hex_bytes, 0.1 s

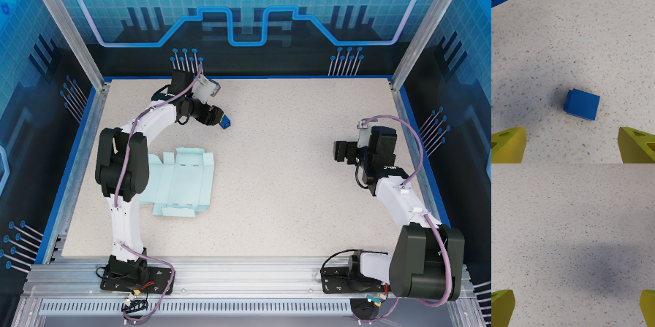R 328 805 528, 1 61 80, 100 -2 0, 89. L -119 834 689, 46 73 51, 79 -7 -61, 64. Camera 940, 0 87 50, 100 0 0

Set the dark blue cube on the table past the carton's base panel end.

81F8958127B580C8450AD8157EC8657BC81086C439
